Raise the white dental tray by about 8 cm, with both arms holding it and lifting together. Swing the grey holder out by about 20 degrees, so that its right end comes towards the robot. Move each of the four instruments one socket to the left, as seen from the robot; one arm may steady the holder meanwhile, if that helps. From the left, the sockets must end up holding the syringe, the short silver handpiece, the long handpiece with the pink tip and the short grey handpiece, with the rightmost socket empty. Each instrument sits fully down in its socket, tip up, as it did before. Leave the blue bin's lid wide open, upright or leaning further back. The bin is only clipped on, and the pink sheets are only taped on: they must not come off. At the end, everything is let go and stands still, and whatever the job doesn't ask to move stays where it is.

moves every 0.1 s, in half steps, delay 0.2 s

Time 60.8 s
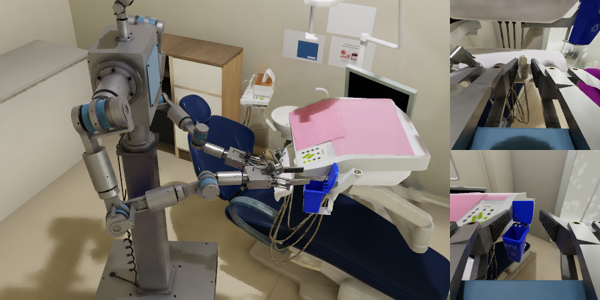C534 R571744575598510519519501402059e411747529 L553797648594527478477500403024e420748725 E500541

L441486514
L417482519
L417484519500500500520
L429484517500500500520
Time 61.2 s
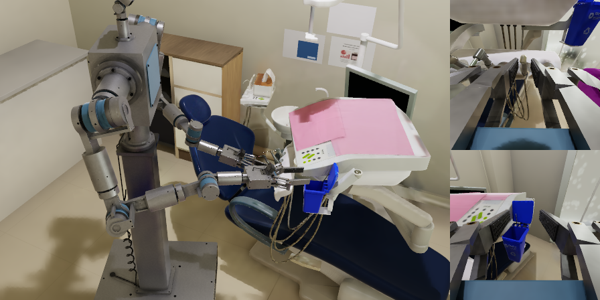C534 R571744575598510518518501402059e411747529 L544794650594526478477500403024e414748729 E500541

L450490512500500500513
L468496507
L486498505
L496500502
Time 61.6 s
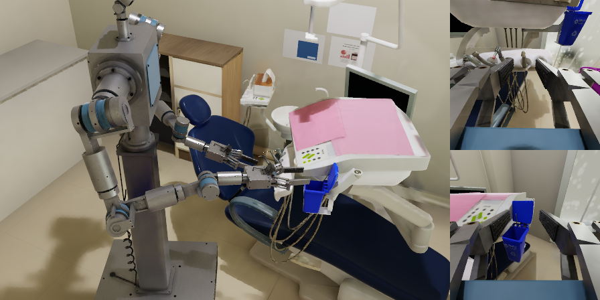C534 R571744575598510518518501402059e411747529 L532791653594526478477500403043e403748734 E500541

hold
hold
hold
hold
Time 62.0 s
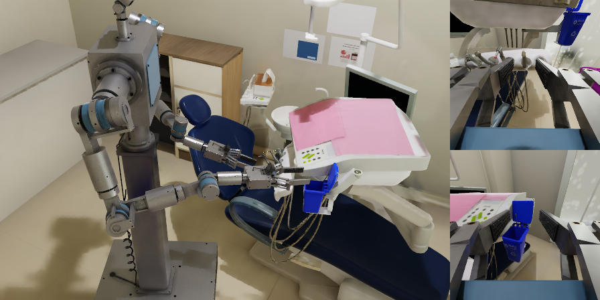C534 R571744575598510518518501402059e411747529 L531791653594526478477500403043e402747735 E500541

hold
hold
hold
hold
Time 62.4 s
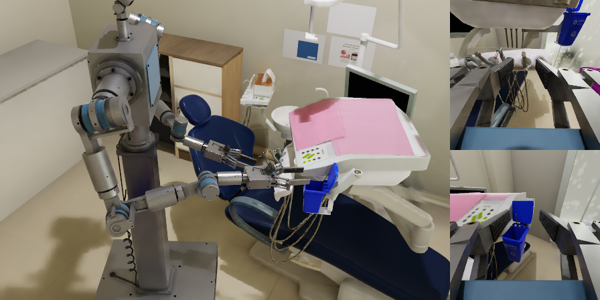C534 R571744575598510518518501402059e411747529 L531791653594526478477500403043e402747735 E500541

hold
hold
hold
hold
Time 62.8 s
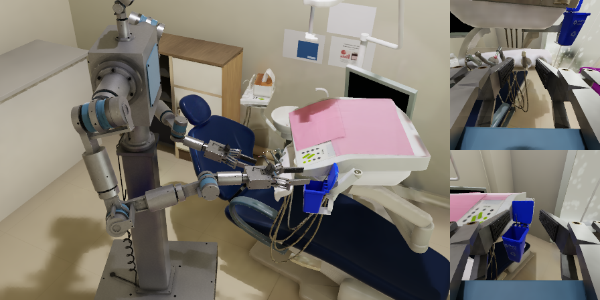C534 R571744575598510518518501402059e411747529 L531791653594526478477500403043e402747735 E500541

done
